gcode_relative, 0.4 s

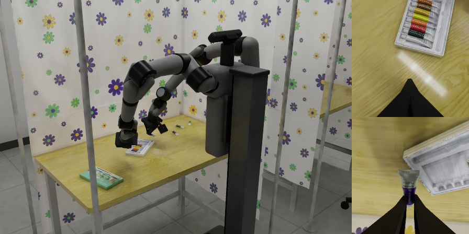R 447 103 57, 36 2 -93, -11 99 -3, 9. L 306 319 84, 50 -40 -77, -63 -78 0, 0. Camera -1088 1146 823, 73 -59 -34, -63 -78 0

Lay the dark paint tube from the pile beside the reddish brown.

T1 G91 G1 X-5.4 Y49.2 Z-2.8 A1.0 B0.2 C20.4 S3.7
